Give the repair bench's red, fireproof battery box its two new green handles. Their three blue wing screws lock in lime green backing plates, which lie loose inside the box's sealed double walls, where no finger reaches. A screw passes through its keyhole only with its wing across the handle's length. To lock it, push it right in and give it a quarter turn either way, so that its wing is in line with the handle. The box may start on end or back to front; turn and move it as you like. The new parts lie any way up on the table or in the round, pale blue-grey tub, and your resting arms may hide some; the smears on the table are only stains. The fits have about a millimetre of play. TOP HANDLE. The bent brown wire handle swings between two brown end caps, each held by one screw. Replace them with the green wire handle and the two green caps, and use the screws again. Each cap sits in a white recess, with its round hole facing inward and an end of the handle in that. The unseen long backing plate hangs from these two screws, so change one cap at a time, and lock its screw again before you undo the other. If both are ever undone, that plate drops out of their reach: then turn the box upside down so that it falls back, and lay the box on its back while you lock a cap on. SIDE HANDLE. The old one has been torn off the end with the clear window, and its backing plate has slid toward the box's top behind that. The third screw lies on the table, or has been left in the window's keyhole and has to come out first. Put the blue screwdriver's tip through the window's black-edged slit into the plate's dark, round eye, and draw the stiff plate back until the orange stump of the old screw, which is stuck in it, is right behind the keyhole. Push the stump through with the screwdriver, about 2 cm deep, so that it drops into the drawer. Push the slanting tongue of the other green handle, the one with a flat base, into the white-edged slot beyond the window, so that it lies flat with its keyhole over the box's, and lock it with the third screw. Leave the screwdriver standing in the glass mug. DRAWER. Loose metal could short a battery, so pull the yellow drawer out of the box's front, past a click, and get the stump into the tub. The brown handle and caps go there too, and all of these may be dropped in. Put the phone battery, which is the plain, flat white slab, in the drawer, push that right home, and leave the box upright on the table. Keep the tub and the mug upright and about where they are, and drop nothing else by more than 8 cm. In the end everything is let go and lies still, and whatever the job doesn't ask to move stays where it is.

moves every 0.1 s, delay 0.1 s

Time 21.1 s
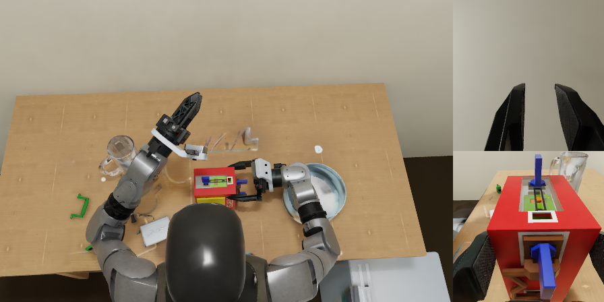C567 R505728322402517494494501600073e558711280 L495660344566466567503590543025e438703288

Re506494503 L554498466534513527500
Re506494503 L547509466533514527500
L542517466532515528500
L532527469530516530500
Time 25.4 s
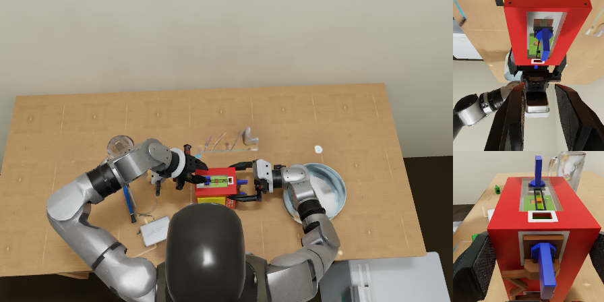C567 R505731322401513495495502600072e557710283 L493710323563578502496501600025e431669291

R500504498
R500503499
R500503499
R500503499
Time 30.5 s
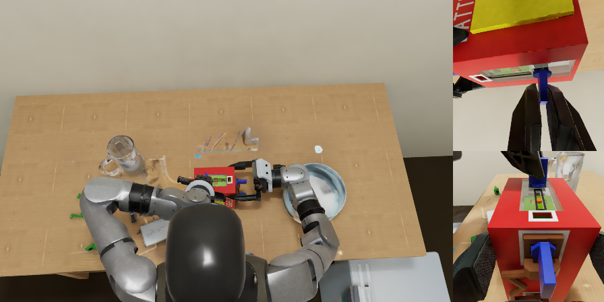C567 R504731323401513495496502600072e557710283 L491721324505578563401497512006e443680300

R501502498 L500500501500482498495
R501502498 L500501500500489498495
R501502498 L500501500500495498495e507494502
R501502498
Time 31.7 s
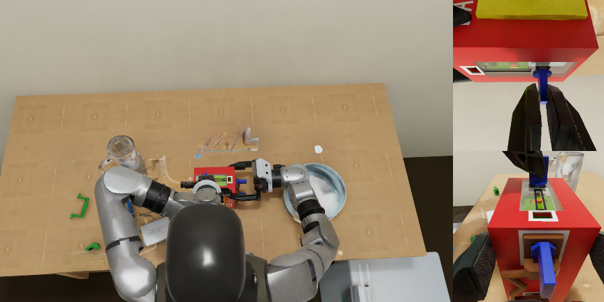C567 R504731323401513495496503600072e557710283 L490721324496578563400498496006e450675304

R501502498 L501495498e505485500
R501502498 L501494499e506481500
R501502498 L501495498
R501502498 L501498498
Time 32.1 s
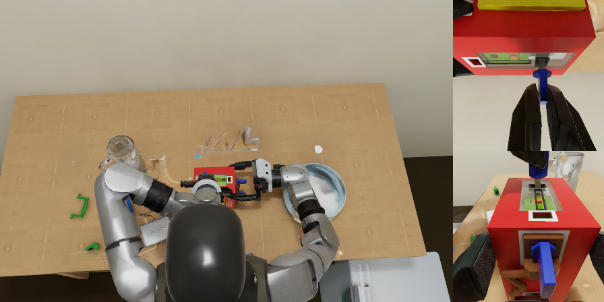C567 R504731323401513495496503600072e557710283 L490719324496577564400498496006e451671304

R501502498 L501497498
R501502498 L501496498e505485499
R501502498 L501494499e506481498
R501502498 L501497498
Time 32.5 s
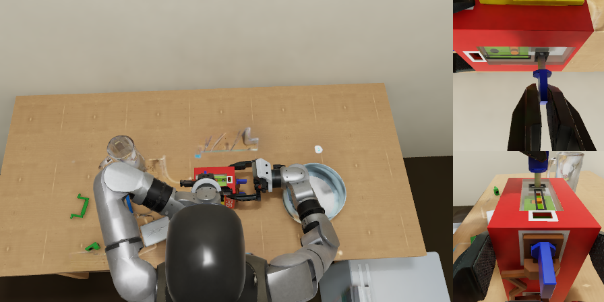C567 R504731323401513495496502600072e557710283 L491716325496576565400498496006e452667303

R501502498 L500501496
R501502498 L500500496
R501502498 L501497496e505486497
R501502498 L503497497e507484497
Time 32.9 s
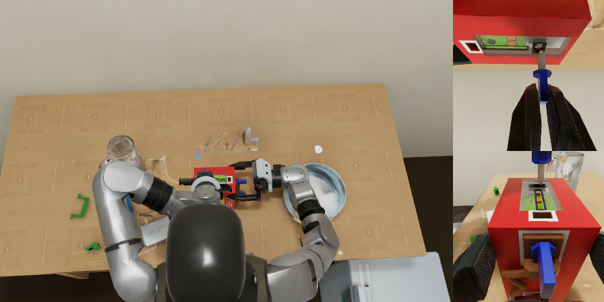C567 R504731323401513495496502600072e557710283 L490715325496576565400499495006e453663303

R501502498 L501500496
R501502498 L500502495
R501502498 L501499496
R501502498 L501498497
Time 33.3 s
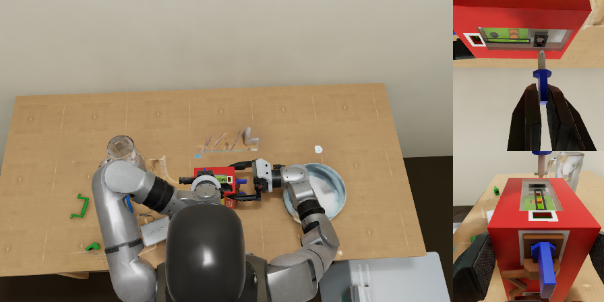C567 R504731323401513495496502600072e557710283 L490713325495577564400498494006e454659302

R501502498 L502500497e504492498
R501502498 L502501497e505493498
R501502498 L501503496
R501502498 L500505496
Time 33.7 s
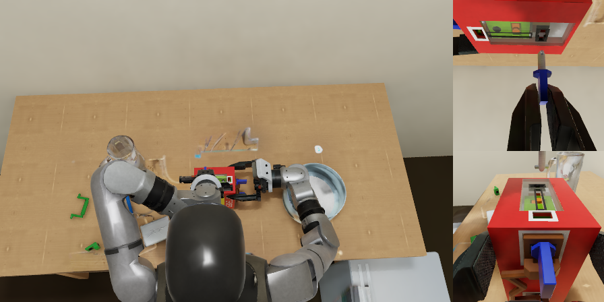C567 R504731323401513495496502600072e557710283 L490712325496577564400499495006e455657301

R501502498 L501504497
R501502498 L500503498
R501502498 L500502499
R501502498 L500501499
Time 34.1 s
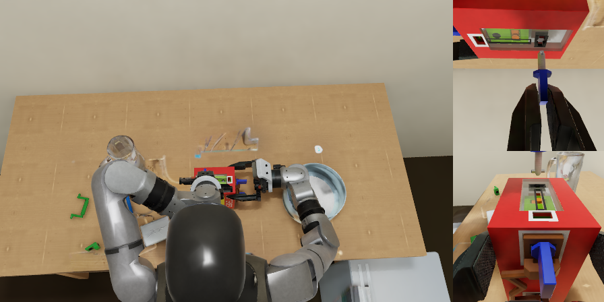C567 R504731323401513495496502600072e557710283 L490713324496577563400499496006e455657301

R501502498
R501502498
R501502498
R501502498 L496499500497495494495
R501502498 L492498500494489488495
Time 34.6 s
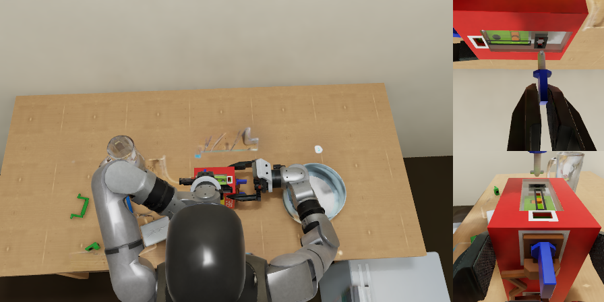C567 R504731323401513495496502600072e557710283 L490713324497578563400500495006e452658300

R501502498 L486497499489481480495
R501502498 L485496498486476475495
R501502498 L483496498485474472495
R501502498 L485495498485474470495
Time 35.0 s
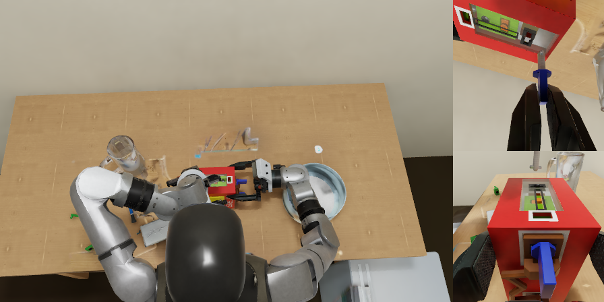C567 R504731323401513495496502600072e557710283 L482714324503586551410524464006e441662296

R501502498 L485495498485474470495
R501502498 L487494499485475470495
R501502498 L487494499486475470495
R501502498 L487493501486475470495
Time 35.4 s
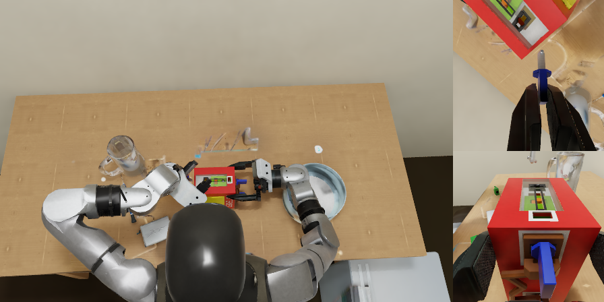C567 R504731323401513495496502600072e557710283 L475714323519590539441542431006e428667287

R501502498 L487496500486474470495
R501502498 L488497501486474469495
R501502498 L487505501486474469495
R501502498 L487512502486474468495
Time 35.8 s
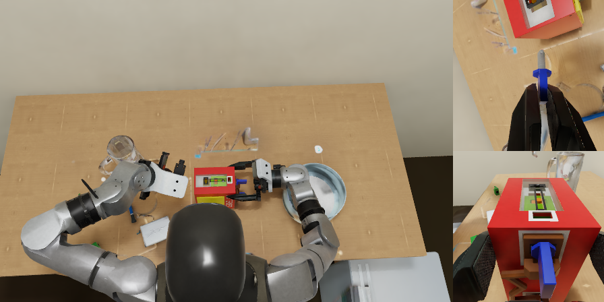C567 R504731323401513495496502600072e557710283 L467717322537587533484541410006e421670276

R501502498 L489526503488476470495
R501502498 L489535505489476471495
R501502498 L488548505489477473495
R501502498 L486555506490476473495e499539499
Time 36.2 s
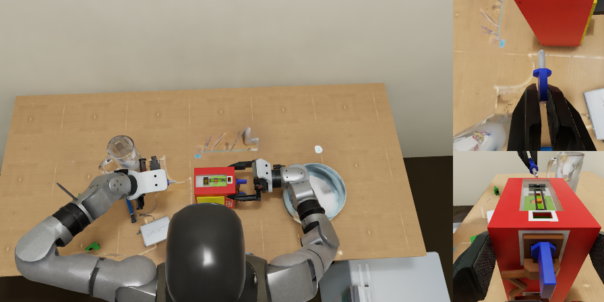C567 R504731323401513495496502600072e557710283 L462732320554577534524524406006e419676270

R501502498 L487552506491478476495e502544499
R501502498 L485542511494479479495
R501502498 L487527517499484485495
R501502498 L488525511499488489495
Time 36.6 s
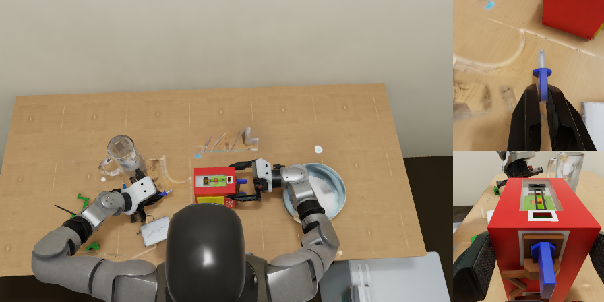C567 R504731323401513495496502600072e557710283 L459752320564566539549504413006e420689271

R501502498 L492516508500493495495
R501502498 L494510506501496497495
R501502498 L497503504
R501502498 L498500502
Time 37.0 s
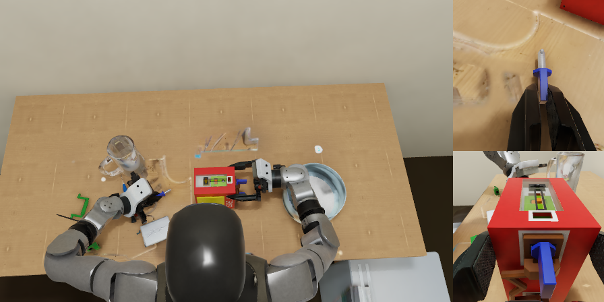C567 R504731323401513495496502600072e557710283 L457758321564564542554501416006e422696271

R501502498 L499498501
R501502498 L500498501
R501502498 L500498501
R501502498 L500498501
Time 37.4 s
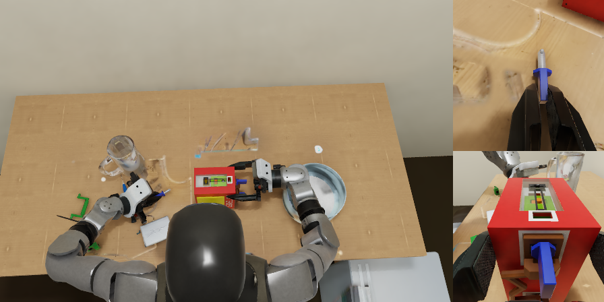C567 R504731323401513495496502600072e557710283 L457758321564564543554502416006e422696271

R501502498 L500498501
R501502498 L500498501
R501502498 L500498501
R501502498
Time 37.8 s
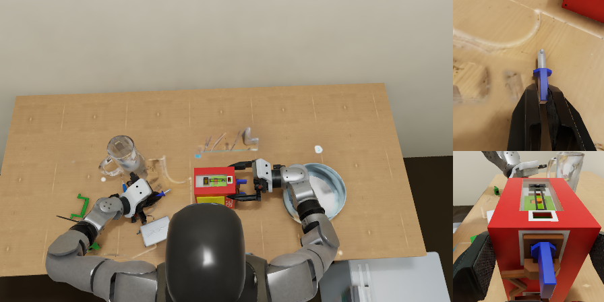C567 R504731323401513495496502600072e557710283 L457758321565563543554501416006e422696271

R501502498
R501502498 L500501500
R501502498 L500503500
R501502498 L499504500
R501502498 L500505500
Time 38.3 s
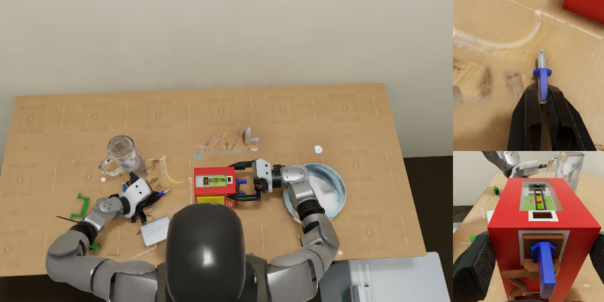C567 R504731323401513495496502600072e557710283 L457758321565562543555501416006e423697271

R501502498 L499506500
R501502498 L499507499
R501502498 L499508498
R501502498 L500500500500500500495
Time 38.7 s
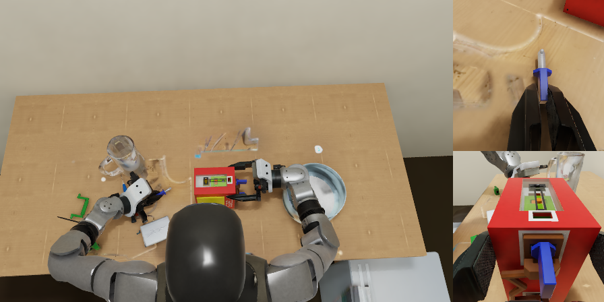C567 R504731323401513495496502600072e557710283 L458758322566561544554502416006e423697271

R501502498
R501502499
R501502499
R501502499
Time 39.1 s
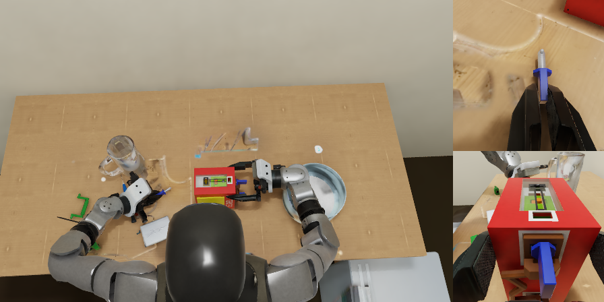C567 R504731323401513495495502600072e557710283 L458758322566561544554502416006e423698271

R501502499 L500501500500500500514
R501502499 L500501500500500500514
R501502499 L500501500500500500511
R501502499
hold
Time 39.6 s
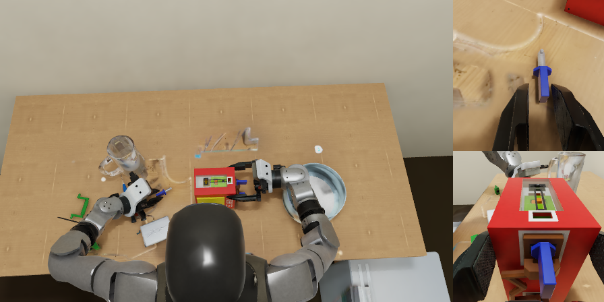C567 R504731323401513495495501600072e557710283 L458758322566561544555502416019e423697271

hold
hold
L495492497
L489484494
L485481490500489500500
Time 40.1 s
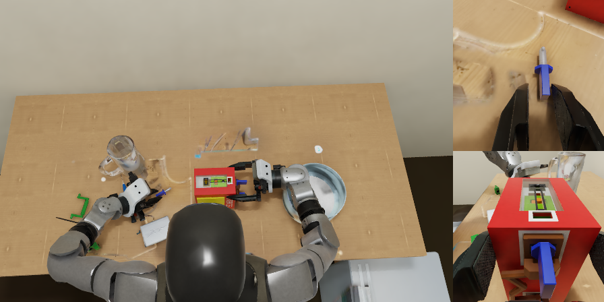C567 R504731322401513495495501600072e557710283 L455757321565562544555502416019e422695269

L484483490499477499500
L485489490499465498500
L486493493499459498500
L484495493499456498514
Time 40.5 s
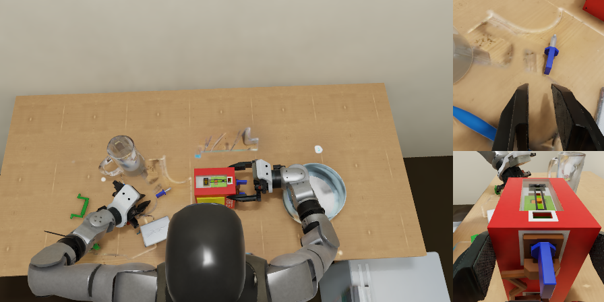C567 R504731322401513495495501600072e557710283 L449753317544563564581503442019e418688263

L482496493498456499514
L481496492498455499507
L480496491498455499500e501512487
L482498490498458499500e503518487
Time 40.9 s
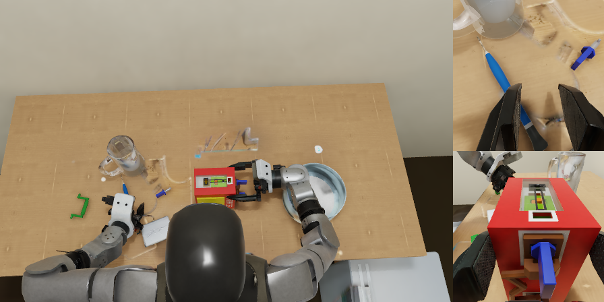C567 R504731322401513495495501600072e557710283 L442752314503564577600503493032e418688259

L483497492499462500500
L487495496500472501500
L491497494499480500500
L496499495499490500500
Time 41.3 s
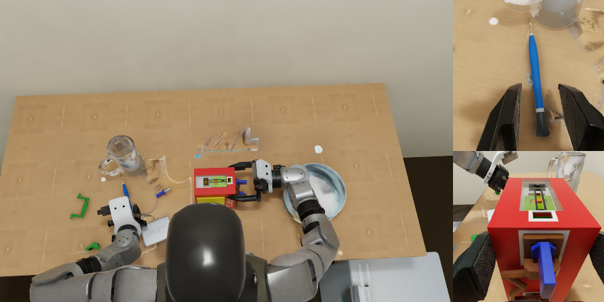C567 R504731322401513495495501600072e557710283 L437751312474565572595503532032e419694256

L500500496499496499500
L502500497
L503500497
L502501497
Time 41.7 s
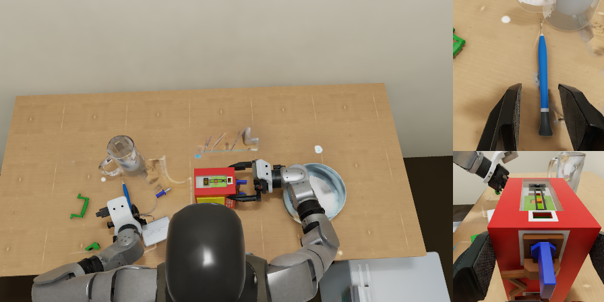C567 R504731322401513495495501600072e557710283 L437751312471565571593503535032e419694256

L502501497
L502501498
L502500499
hold
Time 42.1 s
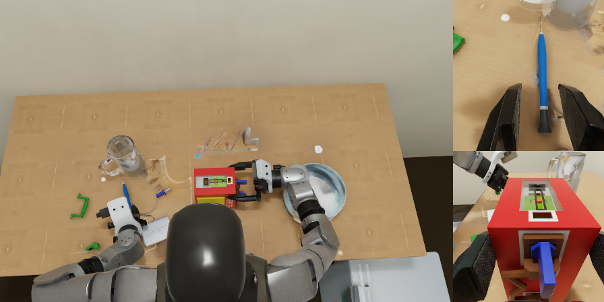C567 R504731322401513495495501600072e557710283 L437751312472565570594503535032e419695256

hold
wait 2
L501506504500500501493
L502511507500500501493
L500515509500500501495
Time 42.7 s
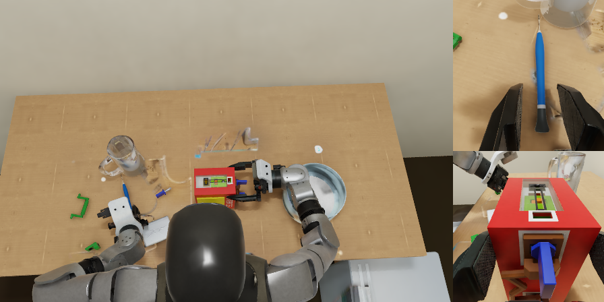C567 R504731322401513495495501600072e557710283 L438753313472565570593502535026e420696256

L498516508
L498513507
L498511505
L498508504
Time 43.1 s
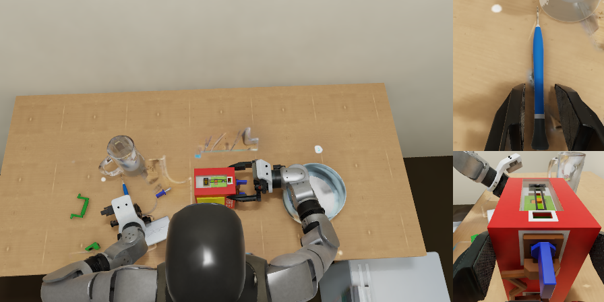C567 R504731322401513495495501600072e557710283 L438757314471566570593503536025e422700257

L499507503
L500504503
L500502502
L500500502
